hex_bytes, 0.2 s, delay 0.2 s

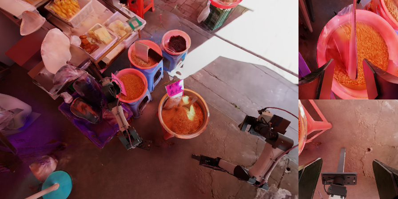R 632 875 76, 13 88 45, 96 0 -27, 87. L -268 980 400, -17 47 87, 91 -26 32, 49. Camera 1671, 0 96 29, 100 0 0

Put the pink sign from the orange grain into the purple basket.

8008008008008008000007FF8128037F17F5805FFF
